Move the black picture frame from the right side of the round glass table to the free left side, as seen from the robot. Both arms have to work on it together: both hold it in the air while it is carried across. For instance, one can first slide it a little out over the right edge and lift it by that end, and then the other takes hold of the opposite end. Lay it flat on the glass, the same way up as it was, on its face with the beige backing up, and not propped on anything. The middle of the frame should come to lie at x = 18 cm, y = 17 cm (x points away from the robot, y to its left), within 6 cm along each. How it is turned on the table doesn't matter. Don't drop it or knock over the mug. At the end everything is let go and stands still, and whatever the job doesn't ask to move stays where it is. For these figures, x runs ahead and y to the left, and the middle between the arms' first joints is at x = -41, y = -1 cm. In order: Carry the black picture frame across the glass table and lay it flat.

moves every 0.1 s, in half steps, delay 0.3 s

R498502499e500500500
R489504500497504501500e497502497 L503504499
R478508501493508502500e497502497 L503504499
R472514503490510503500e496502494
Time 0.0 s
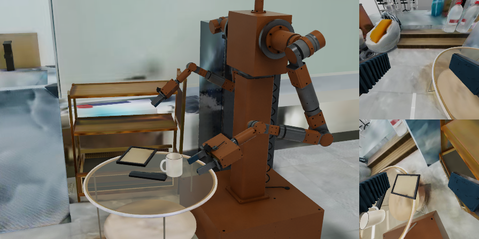C519 R464669785429565475505540592088e586656819 L510667593414541469467502594089e646657639

R465520503490512505500e496502494
R461528503488516504500e492502493
R456532504486518504500e491504490
R453538503483518505500e489504490
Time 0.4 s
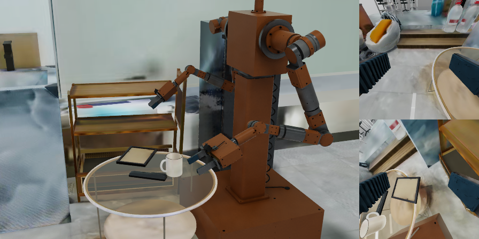C519 R459672786426563476509545589088e585656818 L510667593414541469467502594089e646657639

R451542502483518507500e491504490
R453548503482520509500e491504490
R455550501480520510500e491504490
R460554499480520508500e487504489
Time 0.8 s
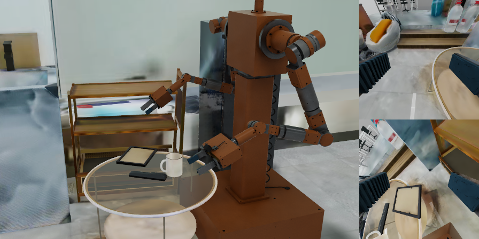C519 R449679787421557480519555581088e583657817 L510667593414541469467502594089e646657639

R463556496480520510500e485504488
R469554491479518512500e485504488
R476556490479516512500e485504488
R481556487479514512500e485504488
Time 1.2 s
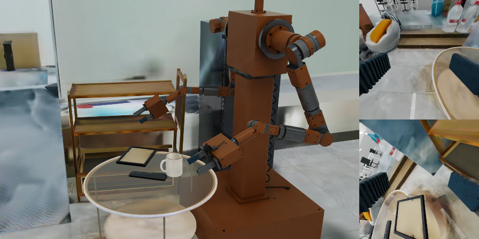C519 R441689788415550485526566570088e581657816 L510667593414541469467502594089e646657639

R489552483479512512500e485504488
R496550480478510514500e486504487
R503548478476508513500e485504488
R511546474476506513500e484504490
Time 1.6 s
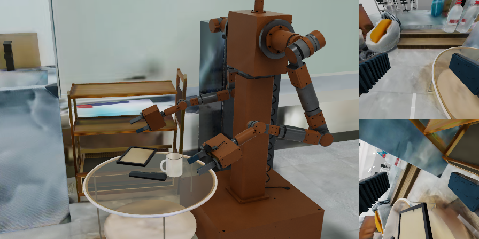C519 R435703786408538489526581553088e578658814 L510667593414541469467502594089e646657639

R518542472478502514500e485504488
R523536470479500512500e487502489
R528532469479500512500e487502489
R530526468479498512500e485502488
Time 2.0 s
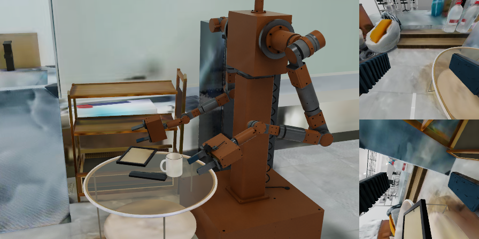C519 R437713781404525488519591536088e576659811 L510667593414541469467502594089e646657639

R533522467480496510500e487502489
R534518469480496510500e486502491
R535514472482496509500e488502492
R533510473485494507500e491502490
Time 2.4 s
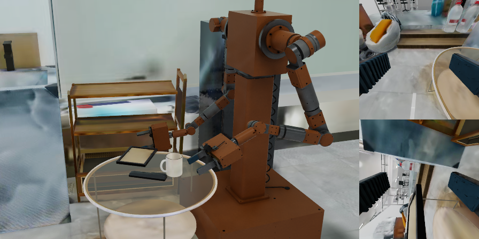C519 R444719775402513484510597521088e573659810 L510667593414541469467502594089e646657639

R529506476485494507500e491502490
R526506481488496504500e492502493
R520504484490496503500e495500496
R513500488492498504500e493500495
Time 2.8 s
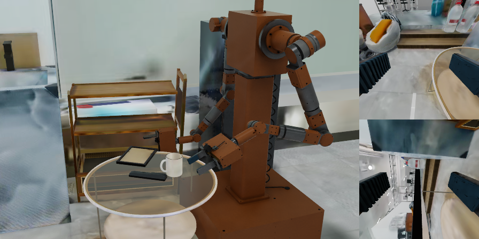C519 R452722769402504479503600508088e571660808 L510667593414541469467502594089e646657639

R506500494e495500496
R500498494e499500497
R498496495
R497496497
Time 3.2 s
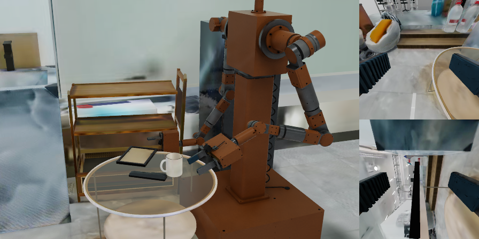C519 R456723767403501476500600502088e570660808 L510667593414541469467502594089e646657639

R497498497
R497498497
R497496497
hold
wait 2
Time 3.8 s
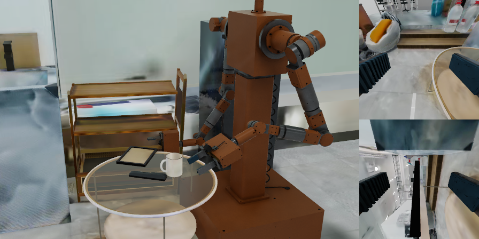C519 R456723766403501476500600501088e570660808 L510667593414541469467502594089e646657639

hold
R478498490498492499482
R456496480498486499482
R444494478499486502471
R442494478499484502477
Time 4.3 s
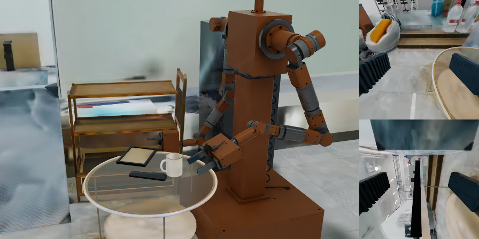C519 R456723765403501475500600501084e569660808 L510667593414541469467502594089e646657639

R450494480500486500473
R457492485499488502482
R475496491499494502460
R492500499500500500460
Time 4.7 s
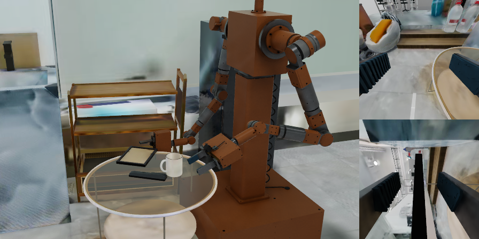C519 R444722761406500465500600500050e558661810 L510667593414541469467502594089e646657639

R500500500500500500471
R502500501500500500483
R500498500500500500487
R500500500500500500487
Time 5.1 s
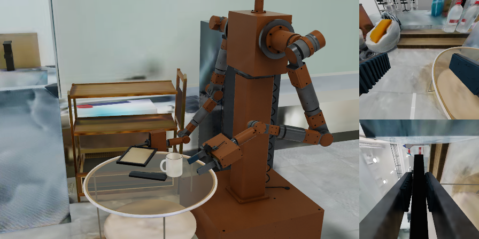C519 R440721759408500461500600500017e553661811 L510667593414541469467502594089e646657639

R500500500498500499487
hold
hold
hold
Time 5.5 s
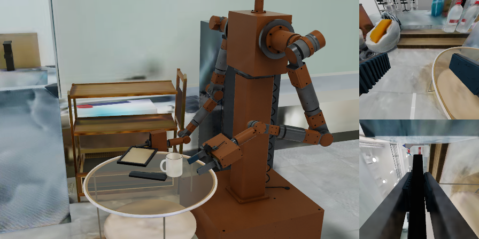C519 R440722759408500461500600501013e553661811 L510667593414541469467502594089e646657639

hold
R500484500500502500490 L484504535515504501500
R500470500500504500490 L466506567529508502500
R503454499500506500490 L453506585538512500495
R504444499503508499490 L447506598542514500495
R508430496500508500490 L444504601544514502495
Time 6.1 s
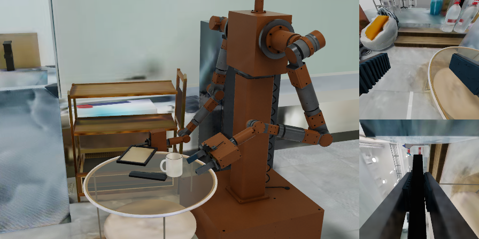C519 R440720759408500462500600501013e556661812 L508668598414543474469495595089e645657638

R509426493499508502490 L443504603544514502500
R510428491499508502490 L446506600542514502494
R512428489498506499490 L446506602544514502495
R512428489498506499490 L446508602544514501495
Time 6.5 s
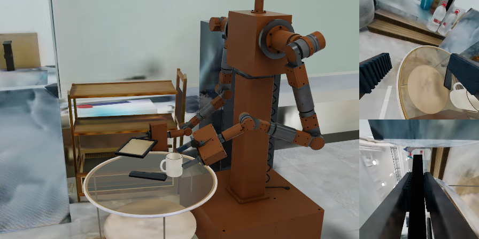C519 R441707758406501467500600502013e568660813 L497670619412547498479464591083e636659636

R512428489499508502490 L446506602544514501500
R510432489500508500490 L446506600544514501494
R510434491498506499490 L446508600544514501495
R509446493 L446510602544514501495
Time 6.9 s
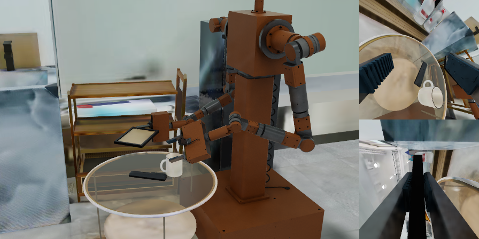C519 R443693756404501471501600502013e578659810 L487672639413544521487438577078e627661634

R506460494500504500490 L447508602544514501500
R503480497 L446508600544514501494
R501496498 L446506600544514501495
L451508591538514500495
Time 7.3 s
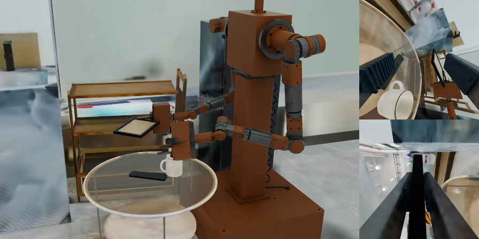C519 R445679754403501476501600502013e585657804 L474674665417530547495412547072e614661630

L470506549519508500500
L468506550521508501500
L464502568531508502500
L466500562530506500500
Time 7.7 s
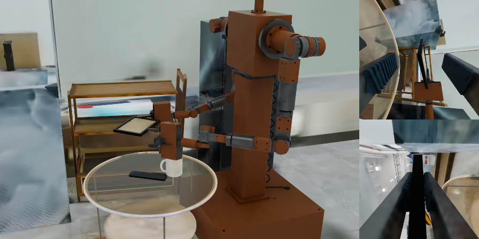C519 R445677753403501477501600502013e587656802 L463675686422512561499402519066e598658624

L476496532515502499500
L491498507
hold
hold
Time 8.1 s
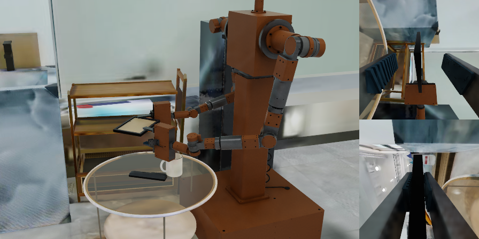C519 R445677753403501477501600502013e587656802 L457676697426501567500400501065e589657635

hold
L476502519502500501480
L453504537504502501480
L450502540504500499476
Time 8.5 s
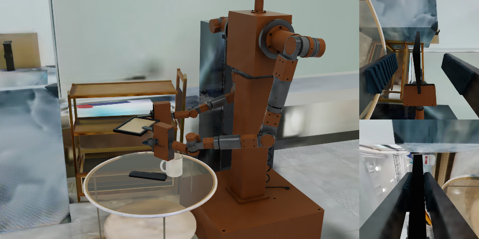C519 R445677753403501477501600502013e587656802 L457676697425501567500400501065e586656637

L452500534503500499484
L474498521500500500461
L492496504500500500466
L500498500500500500476
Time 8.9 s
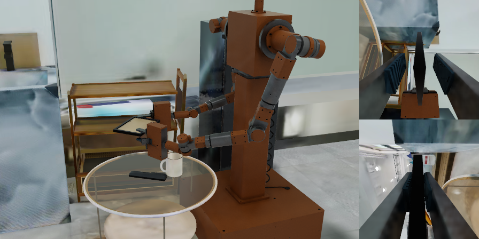C519 R445677753403501477501600502013e587656802 L448678704426500567500400499038e578653644

L500500500499500502488
L500500500499500502488
L500500500497500501488
hold
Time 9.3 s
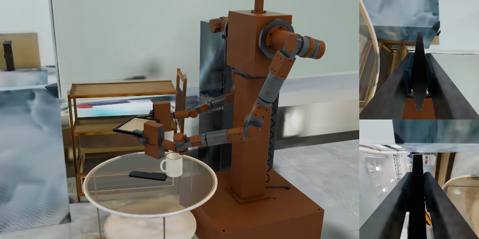C519 R445677753403501477500600502014e587656802 L446677705426499567499400498014e574651646

hold
hold
hold
R502500477500496500490 L507500479500496500490
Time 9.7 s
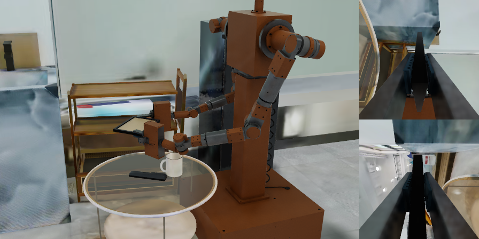C519 R445677753403501477500600502014e586656802 L446677705426500567499400498014e575651646

R502500456500492500490 L515500457500492500490
R505498432500486500490 L528502431500486500490
R506500411500484500490 L537502413500482500490
R504500398499482502490 L542506404501482498490
R506498392500480500490 L544506399501482498490
R507498390500480500490 L544504399503480499490
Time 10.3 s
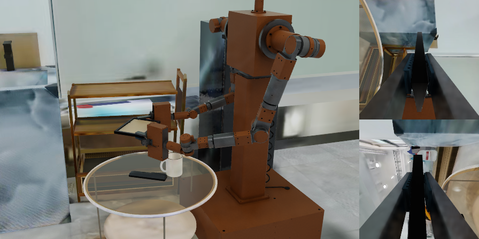C519 R446676742405500470500600502014e584657801 L450676694421499561500400498014e584655643

R505498389499480502490 L542502398500480500490
R505498389500480500490 L544504399501480498490
R505496389500480500490 L541504400503480499490
R506498386500478500490 L541504402500480500490
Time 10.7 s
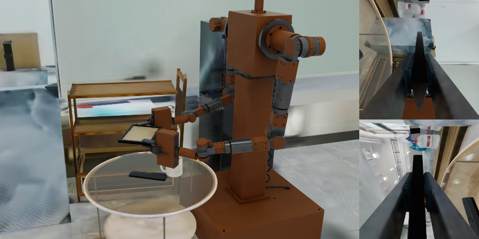C519 R447676722409500458499600502013e577658798 L458677675413499550500400498014e598659639

R508498386498478499490 L541502402501480498490
R505496387497480501490 L541502402501480498490
R506498386500480500490 L541502402502480501490
R507496384500480500490 L541502402502480501490
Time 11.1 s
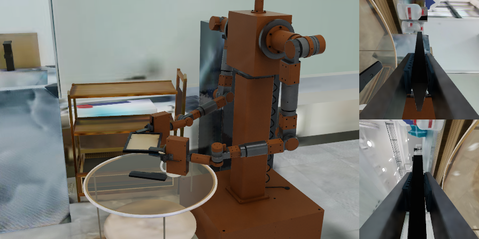C519 R448677695418500442499600502014e564659791 L467677650406499534500400498014e612661638

R507496384500480500490 L538502403501480498490
R507498388500480500490 L535500411503482499490
R508496393500482500490 L534500414502482501490
R506496417500486500490 L527500433502486501490
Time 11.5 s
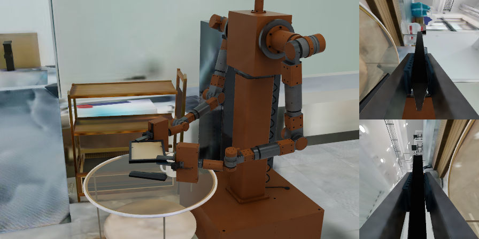C519 R450677670428500430499600501013e550657782 L476677629402499519501400499014e621661639

R505496438500490500490 L519500452500490500490
R500496468 L509500475
R500498494 L501500496
hold
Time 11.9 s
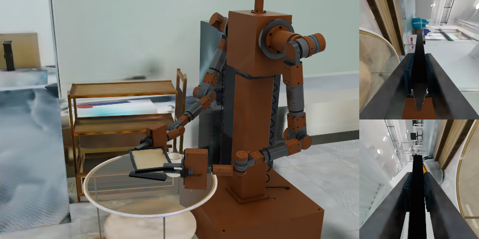C519 R452677649437500422499600501013e538651771 L482677612400499507501400498014e625660640

hold
hold
R500500500498500499527
R500502500498500499527
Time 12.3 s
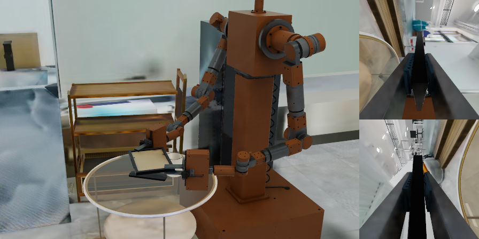C519 R452677647438501421499600502014e536650769 L483677610400499506501400498014e625660640

R501500498501500503520
R500500500502500501507
hold
hold
hold
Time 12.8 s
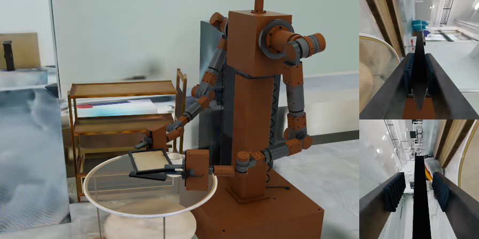C519 R452677647438501422500600501039e536650769 L483678610400499506501400500014e625660640

R502500520
R506500538
R510500563500500500509 L519516488
R511500578500500500509 L536534476
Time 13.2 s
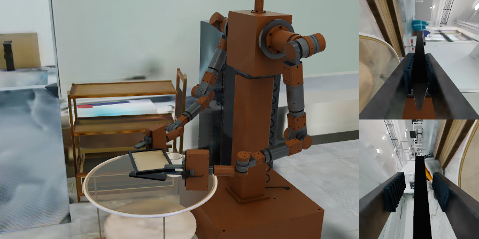C519 R452676648438500422500600501039e537650771 L483678610400499506501400500014e625660640

R508498592500504500500 L549552464
R505494601500508500500 L557562458499498497490
R501492602500510500500 L554576461
R499492599500510500500 L545584469
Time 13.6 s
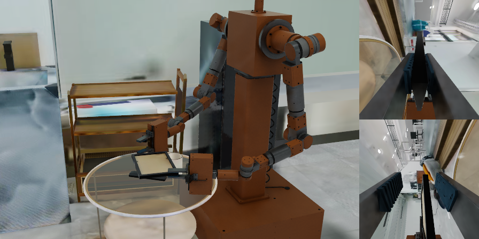C519 R453675662437500422499600500048e541656784 L488682607400499506501400500014e626660640

R501494583500510500500 L524590481
R499496570500508500500 L509594493499500497490
R500500536 L501576498
R501502509 L496558499
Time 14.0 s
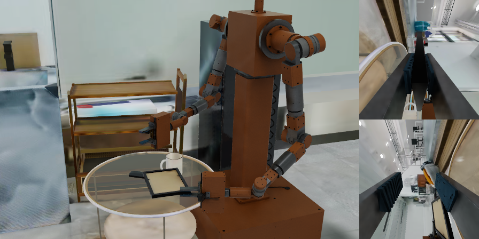C519 R454673682432499427499600500048e548660800 L499700600400500506500400500014e624660640

L496532499
L497506497
hold
hold
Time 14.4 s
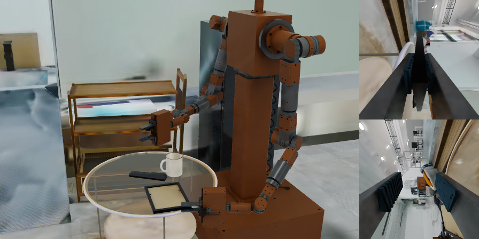C519 R454673689430500428500600500048e552661805 L499714601400501506499400501014e614660636

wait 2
L500514500
L501530498
L499532496
L499528497499500502490
L499514497499500502525
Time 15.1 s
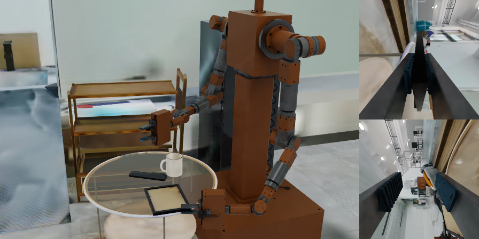C519 R454673689430500428500600500048e552661805 L499717600400501506499400501014e611660634

L497502497500498500525
L498500499500500500518
L500500500500500500506
hold
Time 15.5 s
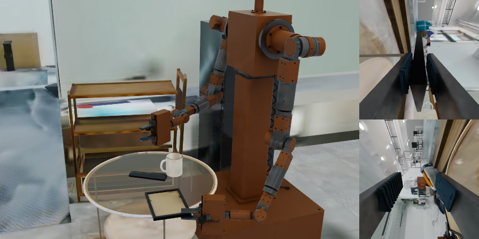C519 R454673689430500428500600500048e552661805 L499721600400500506500400500026e606659628

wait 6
L532502492496510492500
L565502483495522483500
L568502481492534474484
L556498486490542469484
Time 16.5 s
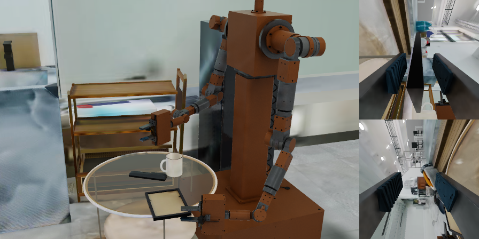C519 R454673689430500428500600500048e552661805 L500721599400500508500400501038e608659627

L533490490488546466471
L518492496487548464477
L498494506492528480487
L480498510497506497500
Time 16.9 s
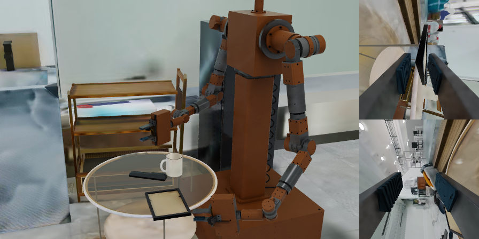C519 R454673689430500428500600500048e552661805 L512721597408522533480402508019e623658617

L476500519
L476500519
L470500526
L464498530
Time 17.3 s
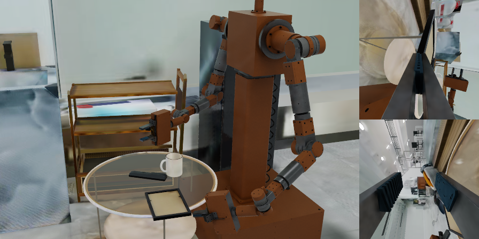C519 R454673689430500428500600500048e552661805 L511720598419535547470406518000e624655606

L459498532
L458498534
L456498535
L458500536
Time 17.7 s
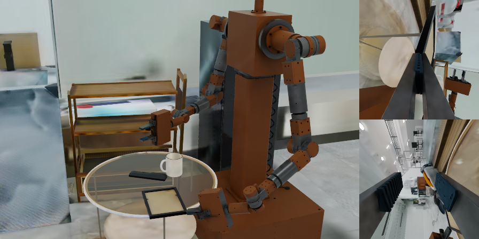C519 R454673689430500428500600500048e552661805 L504721603419535546470406518000e620656609

L462498531
L468498525
L483498513
L496498505
